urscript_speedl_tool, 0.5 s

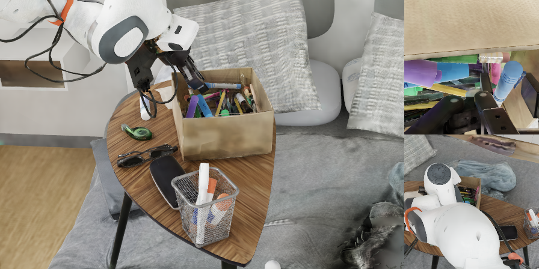R -8 728 1439, 46 82 33, -28 -22 93, 32. Camera 820, 0 52 86, 100 1 0

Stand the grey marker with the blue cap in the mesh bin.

speedl(in_tool([-0.001, 0.001, 0.000, 0.00, 0.00, 0.02]), a=5)
rq_move(254)
